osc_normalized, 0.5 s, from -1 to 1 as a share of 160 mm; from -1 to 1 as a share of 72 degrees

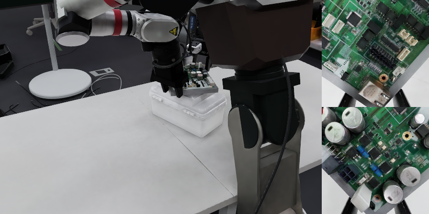R 330 -128 163, -14 23 -96, 87 49 -1, 46. L 208 65 165, 7 -21 -97, -93 -38 1, 45. Camera -630 563 691, 75 -41 -52, -48 -88 0

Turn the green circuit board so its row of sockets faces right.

[0.088, 0.082, -0.090, 0.002, -0.001, 0.143, 0.06, -0.092, -0.074, -0.091, 0.002, -0.002, 0.149, 0.06]
